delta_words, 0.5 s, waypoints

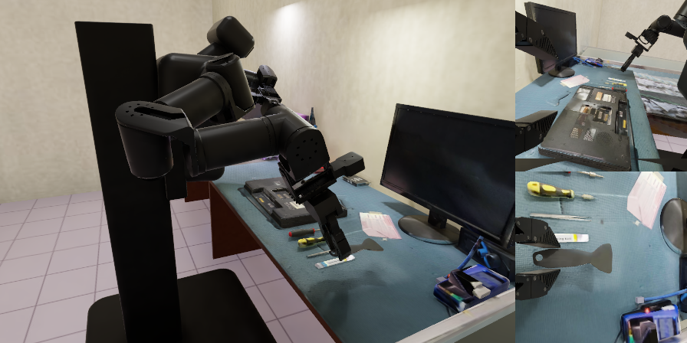R 194 431 695, 38 91 18, 31 5 -95, 34. L 104 264 1373, 34 45 -82, -33 88 35, 79. Camera 500, 0 32 95, 100 0 0

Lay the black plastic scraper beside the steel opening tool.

R left 3 down 11 near 11 tipnear 2 tipright 1 close 34 L right 0 tipaway 0 open 1
